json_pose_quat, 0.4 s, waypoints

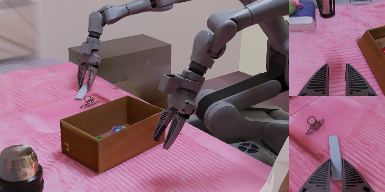R 699 -293 27, 30 37 -88, 84 -54 6, 34. L 595 559 151, 48 10 -87, 21 -98 0, 53. Camera 1016 1764 833, -27 -88 -38, -96 29 0
{"right": {"position": [0.699, -0.293, 0.027], "rotation": [0.093, -0.845, -0.473, -0.230], "gripper": 0.034}, "left": {"position": [0.595, 0.559, 0.151], "rotation": [0.024, -0.963, -0.101, -0.249], "gripper": 0.053}}

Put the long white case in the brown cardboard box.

{"right": {"position": [0.699, -0.281, 0.089], "rotation": [0.093, -0.845, -0.473, -0.231], "gripper": 0.000}, "left": {"gripper": 0.054}}
